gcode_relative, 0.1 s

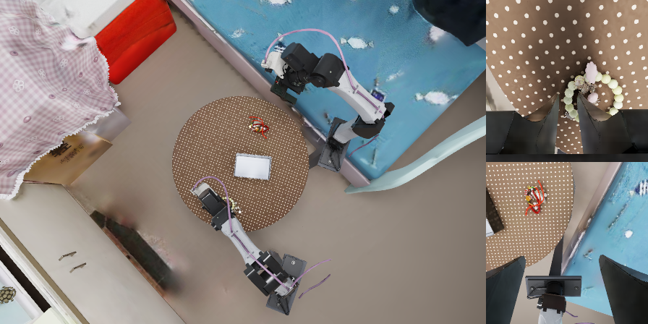R 279 -354 307, 48 2 -88, 1 -100 -1, 87. L 361 129 17, 31 -10 -95, -41 -91 -3, 22. Camera 272 69 1405, 5 -11 -99, -93 -36 -1

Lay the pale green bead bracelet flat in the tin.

T2 G91 G1 X1.2 Y-0.3 Z-0.1 A0.0 B0.0 C0.0 S3.2
